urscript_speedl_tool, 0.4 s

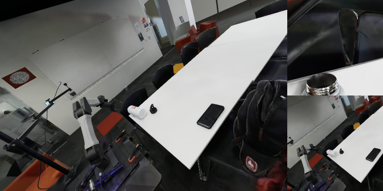R -515 474 886, 43 72 55, 55 -69 47, 74. Camera 618, -24 45 86, 88 47 0

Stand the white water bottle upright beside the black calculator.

speedl(in_tool([0.023, -0.019, 0.009, -0.08, -0.09, -0.04]), a=5)
rq_move(2)
